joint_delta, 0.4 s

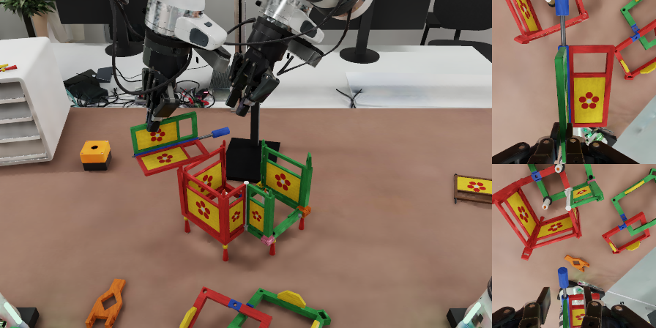R joints 96 -8 -40 -115 26 122 106, 254 11 410, -24 44 -87, -88 -47 0, 38. L joints -23 -18 -39 -114 -5 84 4, 179 166 414, -6 26 -96, -88 -47 -7, 7. Camera -502 0 817, 81 -1 -59, 0 -100 1

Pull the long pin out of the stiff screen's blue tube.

R512547496496544541476499 L500500501500500500500494
